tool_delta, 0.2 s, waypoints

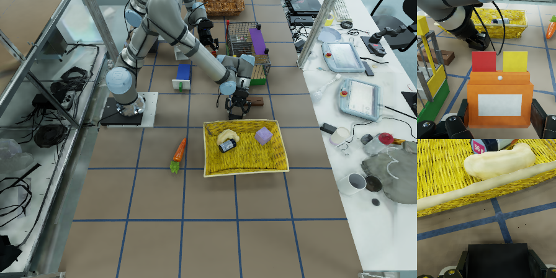R 149 964 692, -16 75 -65, -97 0 24, 66. L 8 847 1048, 22 42 -88, -97 0 -25, 66. Camera 979, 0 87 50, 100 0 0

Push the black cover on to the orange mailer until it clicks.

R503500494500500500460 L500501500500500500460
